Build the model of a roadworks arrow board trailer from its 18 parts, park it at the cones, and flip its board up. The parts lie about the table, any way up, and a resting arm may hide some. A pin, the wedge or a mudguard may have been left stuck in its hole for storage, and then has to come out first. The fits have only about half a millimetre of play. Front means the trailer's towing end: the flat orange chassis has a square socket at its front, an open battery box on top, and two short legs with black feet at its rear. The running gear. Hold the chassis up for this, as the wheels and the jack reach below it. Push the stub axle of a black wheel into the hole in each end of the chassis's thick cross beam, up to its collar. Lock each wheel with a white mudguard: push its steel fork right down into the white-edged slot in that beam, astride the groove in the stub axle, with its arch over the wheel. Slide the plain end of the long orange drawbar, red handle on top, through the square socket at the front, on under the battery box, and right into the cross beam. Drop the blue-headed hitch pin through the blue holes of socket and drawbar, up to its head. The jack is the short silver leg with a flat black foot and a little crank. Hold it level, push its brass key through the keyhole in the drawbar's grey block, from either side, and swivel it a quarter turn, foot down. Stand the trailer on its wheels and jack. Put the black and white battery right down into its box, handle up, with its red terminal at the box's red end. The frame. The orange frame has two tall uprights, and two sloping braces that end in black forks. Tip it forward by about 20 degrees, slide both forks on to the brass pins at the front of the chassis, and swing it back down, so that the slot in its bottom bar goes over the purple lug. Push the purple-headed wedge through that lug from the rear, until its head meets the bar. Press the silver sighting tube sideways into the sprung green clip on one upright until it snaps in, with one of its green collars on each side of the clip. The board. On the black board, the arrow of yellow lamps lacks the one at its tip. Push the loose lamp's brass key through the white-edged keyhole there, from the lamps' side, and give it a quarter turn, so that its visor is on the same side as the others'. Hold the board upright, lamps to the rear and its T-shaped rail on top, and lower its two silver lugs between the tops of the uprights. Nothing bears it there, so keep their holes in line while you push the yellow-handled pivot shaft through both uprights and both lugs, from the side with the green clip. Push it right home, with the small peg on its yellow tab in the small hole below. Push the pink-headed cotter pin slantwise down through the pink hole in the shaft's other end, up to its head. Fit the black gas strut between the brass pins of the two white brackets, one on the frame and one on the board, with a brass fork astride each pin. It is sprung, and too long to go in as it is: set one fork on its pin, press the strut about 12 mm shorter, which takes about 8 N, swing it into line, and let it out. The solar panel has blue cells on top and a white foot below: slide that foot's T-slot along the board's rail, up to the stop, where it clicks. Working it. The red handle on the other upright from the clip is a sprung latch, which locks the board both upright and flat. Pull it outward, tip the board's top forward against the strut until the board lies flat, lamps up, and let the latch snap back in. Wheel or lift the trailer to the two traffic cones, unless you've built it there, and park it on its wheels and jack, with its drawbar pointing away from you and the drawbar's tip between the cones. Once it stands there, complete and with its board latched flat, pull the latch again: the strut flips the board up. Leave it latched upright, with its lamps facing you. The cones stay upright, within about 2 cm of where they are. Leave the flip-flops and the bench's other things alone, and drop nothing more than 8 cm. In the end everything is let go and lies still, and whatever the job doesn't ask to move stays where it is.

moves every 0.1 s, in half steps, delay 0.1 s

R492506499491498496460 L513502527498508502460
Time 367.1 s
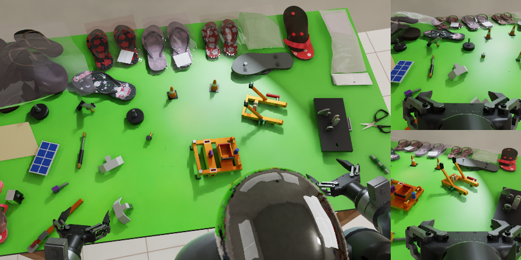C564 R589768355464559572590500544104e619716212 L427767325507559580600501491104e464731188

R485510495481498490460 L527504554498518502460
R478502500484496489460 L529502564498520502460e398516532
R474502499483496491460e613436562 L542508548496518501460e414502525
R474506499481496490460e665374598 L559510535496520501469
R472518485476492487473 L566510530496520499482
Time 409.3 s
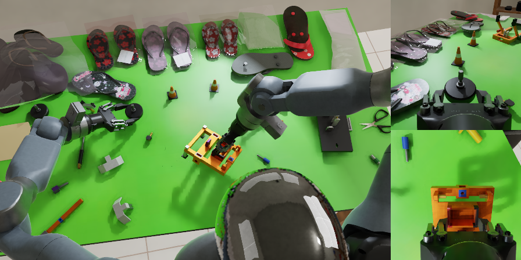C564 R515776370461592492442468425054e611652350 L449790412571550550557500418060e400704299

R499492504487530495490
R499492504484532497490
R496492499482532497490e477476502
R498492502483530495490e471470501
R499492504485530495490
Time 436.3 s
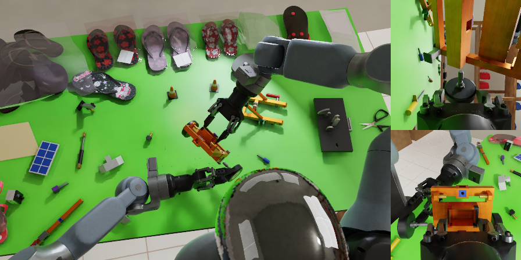C564 R509761373447571454435500576054e601655355 L529770350598500519500400499060e404731270

L497512504
L500506502
Le497490518
L505500497e497490516
hold
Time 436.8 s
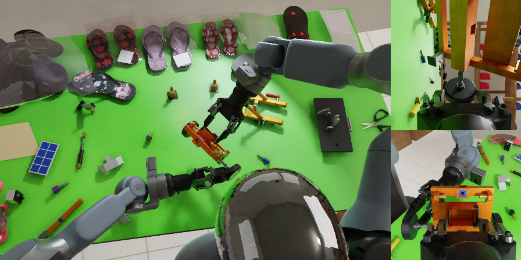C564 R509761373447571454435500576054e601655355 L528771351598500519500400499060e403729274

hold
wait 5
L495500505498502498490
L490500508
L489502514
L495502507e491478525
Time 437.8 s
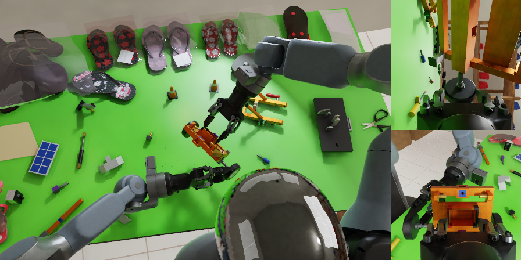C564 R509761373447571454435500576054e601655355 L527771352598499518499400500060e403728276

L495500507e488472530
L490502508
L488500512
L490500510
L495500507e495484517
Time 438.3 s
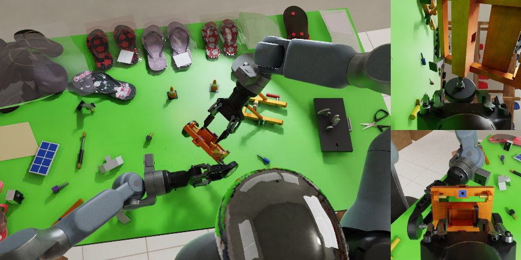C564 R509761373447571454435500576054e601655355 L526771353598499518499400500060e402725279

L497500504e495484515
hold
hold
hold
L492500509
L487500516
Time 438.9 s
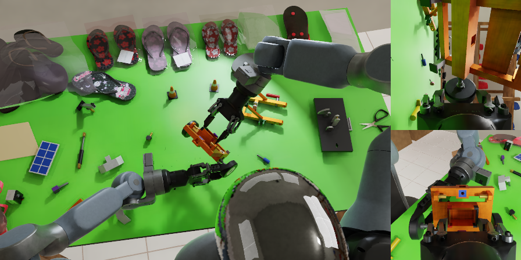C564 R509761373447571454435500576054e601655355 L525771354598499518499400500060e402723282

L489500514
L492500511e496482522
L492500511e495478526
L492502511
L494502509
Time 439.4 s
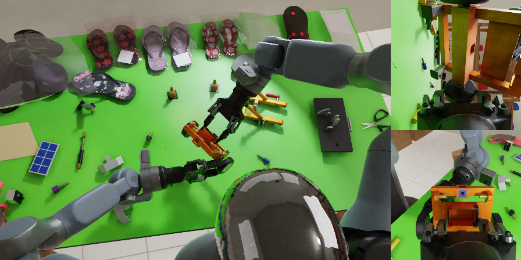C564 R509761373447571454435500576054e601655355 L523771357598499519499400500060e401720285

L495500507
L494500509e498482522
L494500509e497478526
L497502504
hold
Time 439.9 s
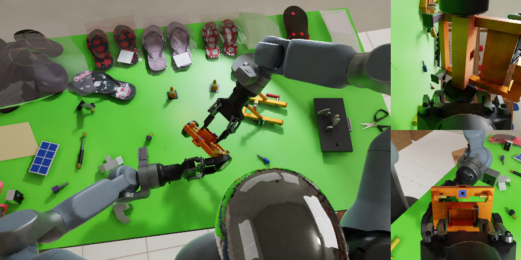C564 R509761373447571454435500576054e601655355 L522771358598499518499400500060e401718288

hold
hold
hold
L499500504500498500514
L500500502500498500507
L500500500500500500505
